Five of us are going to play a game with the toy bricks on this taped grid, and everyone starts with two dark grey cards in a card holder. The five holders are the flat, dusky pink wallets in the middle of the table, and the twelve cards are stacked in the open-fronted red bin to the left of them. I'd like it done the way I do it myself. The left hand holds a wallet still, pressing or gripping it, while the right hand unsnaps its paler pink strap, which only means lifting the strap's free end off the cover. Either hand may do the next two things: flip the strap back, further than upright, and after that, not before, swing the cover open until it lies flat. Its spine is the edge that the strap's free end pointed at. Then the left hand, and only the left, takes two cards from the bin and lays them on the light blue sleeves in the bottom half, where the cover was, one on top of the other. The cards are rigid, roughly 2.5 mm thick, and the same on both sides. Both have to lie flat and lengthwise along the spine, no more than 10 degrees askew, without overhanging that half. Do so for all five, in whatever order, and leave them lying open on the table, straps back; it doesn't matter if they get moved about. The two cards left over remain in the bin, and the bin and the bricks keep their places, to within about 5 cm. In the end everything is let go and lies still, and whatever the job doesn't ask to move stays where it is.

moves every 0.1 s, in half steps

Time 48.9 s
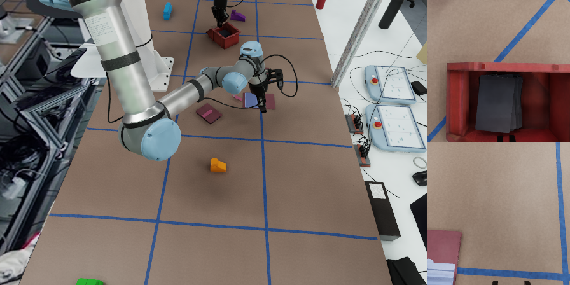C554 R557727459529596499497500400031 L509726618500600499560500420010

L520520533502502500526
L518520529500500500511
L518524527
L516526525
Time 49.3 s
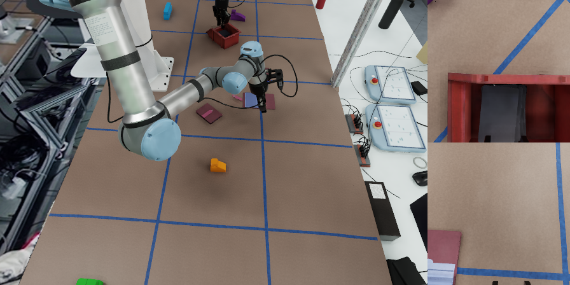C554 R557727459529596499497500400031 L512729621500600500559500419036

L513528523
L511522517
L509524515
L507524512
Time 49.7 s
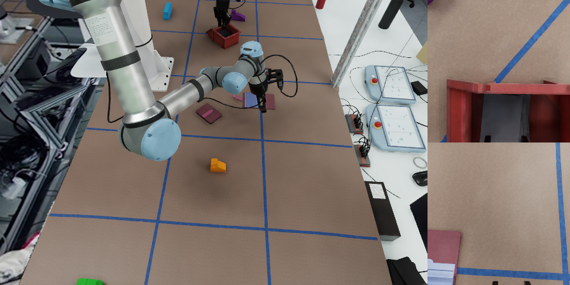C554 R557727459529596499497500400031 L513732623500600500559500419036

L507524510
L505524510
L502522508
L500522506
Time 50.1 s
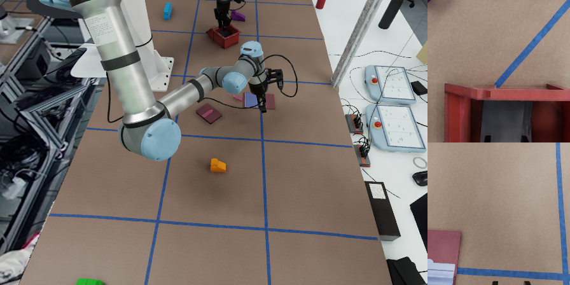C554 R557727459529596499497500400031 L514734624500600500559500419036

L500520504
L500520504
L500518502
L500516502
